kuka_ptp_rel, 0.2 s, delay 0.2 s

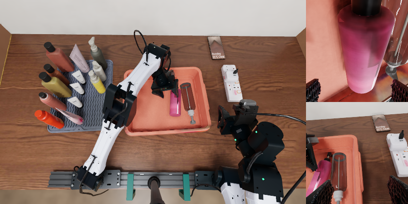R joints -7 26 29 -27 -12 0, 247 -245 243, 90 8 -42, 6 -100 -6, 58. L joints -30 151 140 -88 35 -17, 366 -58 78, -39 -45 -81, -5 -86 50, 73. Camera 53 30 802, 36 -1 -93, 1 -100 2

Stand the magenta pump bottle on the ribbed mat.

R: GRIP(58.4)
L: PTP_REL {A1 -1.42, A2 -0.63, A3 -4.44, A4 4.79, A5 0.00, A6 -1.84}
L: GRIP(73.7)
